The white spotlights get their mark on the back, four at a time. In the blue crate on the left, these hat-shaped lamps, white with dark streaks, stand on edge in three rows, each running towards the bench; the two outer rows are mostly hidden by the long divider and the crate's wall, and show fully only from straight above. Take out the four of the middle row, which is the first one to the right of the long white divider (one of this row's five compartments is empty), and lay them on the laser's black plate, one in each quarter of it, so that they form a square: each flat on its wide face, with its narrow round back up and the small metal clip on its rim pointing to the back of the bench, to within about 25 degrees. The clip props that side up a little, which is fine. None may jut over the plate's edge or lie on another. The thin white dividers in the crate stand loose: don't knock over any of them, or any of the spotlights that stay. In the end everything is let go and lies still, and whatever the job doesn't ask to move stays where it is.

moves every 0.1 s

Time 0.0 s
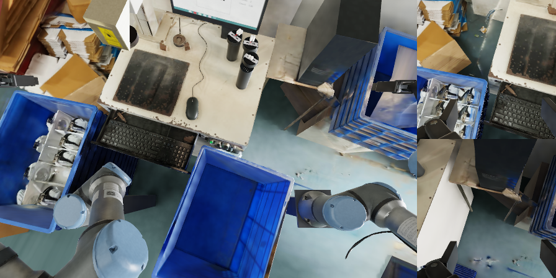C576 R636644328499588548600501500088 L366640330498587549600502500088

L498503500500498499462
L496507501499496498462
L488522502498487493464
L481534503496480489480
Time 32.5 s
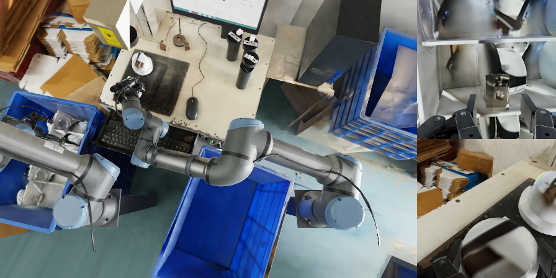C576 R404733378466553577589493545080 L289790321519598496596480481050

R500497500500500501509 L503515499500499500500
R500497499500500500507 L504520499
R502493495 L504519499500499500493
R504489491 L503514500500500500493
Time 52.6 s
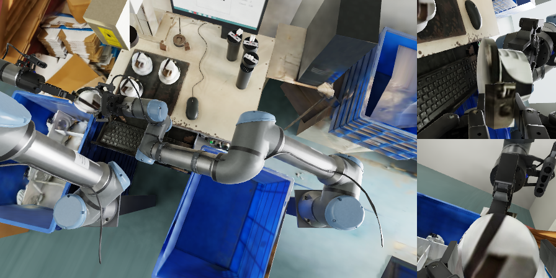C576 R382691338404517521513464592082 L372691339588540474530411466031

R499500500500500500460
R500500500500500500460
R500500500500500500460
R500500500500500500460
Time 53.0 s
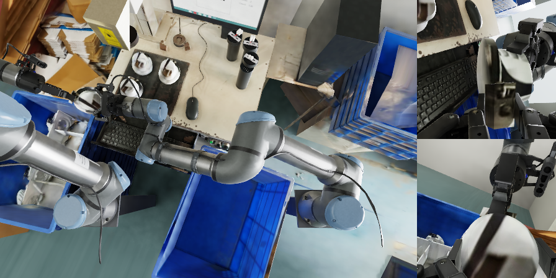C576 R382691338404517521513463592077 L372691339588540474530411466031

hold
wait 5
L500499500500500500519
L500499500500500500519
L500499500500500500519
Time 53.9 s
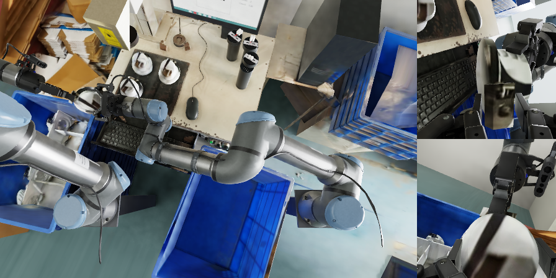C576 R382691338404517521513463592077 L372691339588540474530411466038

L499500500500500500512
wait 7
L498499501
L496498502
R502501501499502500490 L485495503
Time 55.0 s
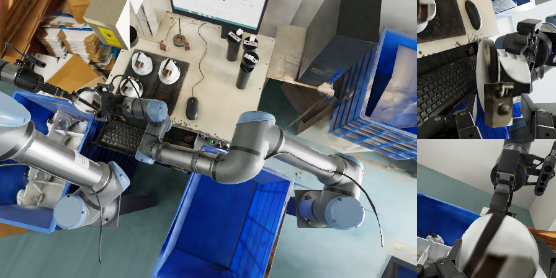C576 R382692338404517521513464592077 L371691340588540474530411466050

R505502502498504499490 L477492503
R516506506494512499490 L463488501
R525506509491519499490 L456486498
R539513514486529499490 L448485495
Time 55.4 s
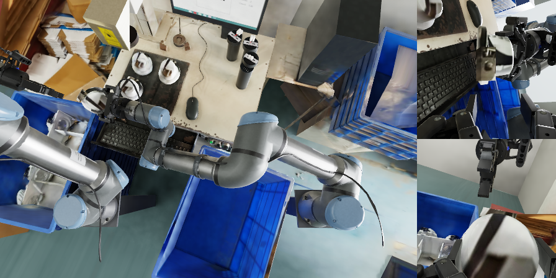C576 R387695340407520531524469592077 L360687340588540474530411466050

R546516517484534499490 L446486492
R552518518482537499490 L452488492
R552518519482538498490 L459490493
R552519518482538498490 L475493496
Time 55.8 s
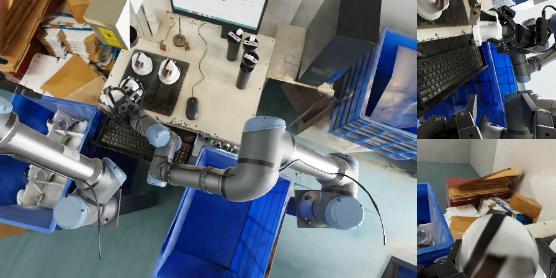C576 R404703347429533563562486577077 L342682338588540474530411466050

R552520518482538498490 L484496497
R553520518482538498490 L495499499
R553520518482538498490 L497500500
R550521520484537499490
